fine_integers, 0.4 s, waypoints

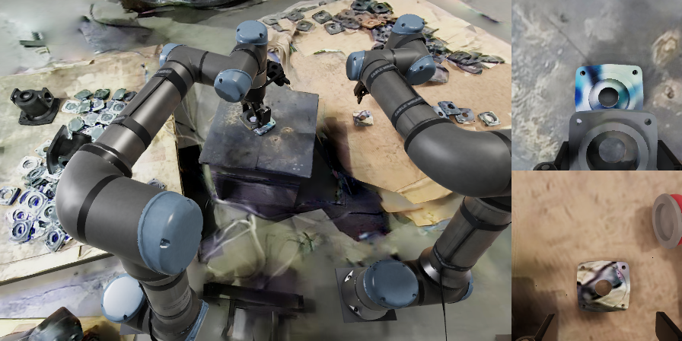R 623 -443 195, 1 0 -100, -5 -100 0, 88. L 513 -8 263, 0 0 -100, -82 -57 0, 76. Camera -102 12 1011, 49 -2 -87, -5 -100 0
62284,-44290,19508,-31381,840,-103,8760,51288,-806,26270,-27821,14525,-34,7576

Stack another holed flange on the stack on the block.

62407,-44413,16184,-31385,847,-31,8760,52355,-2315,25907,-27822,14526,-53,5260
